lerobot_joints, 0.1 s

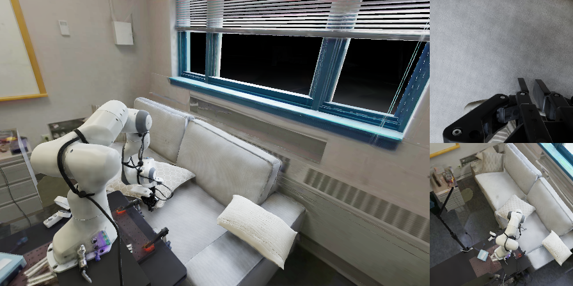R joints 41 73 -1 -102 -10 163 28, 356 305 66, -13 -19 -97, -38 92 -13, 12. Camera -98 -675 1058, 65 62 -44, 71 -70 5
{"j1.pos": 41.0, "j2.pos": 72.9, "j3.pos": -0.9, "j4.pos": -102.3, "j5.pos": -10.0, "j6.pos": 162.9, "j7.pos": 28.0, "grip.pos": 14}

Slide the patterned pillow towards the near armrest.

{"j1.pos": 41.7, "j2.pos": 60.2, "j3.pos": -1.2, "j4.pos": -116.2, "j5.pos": -11.1, "j6.pos": 165.6, "j7.pos": 27.9, "grip.pos": 15}
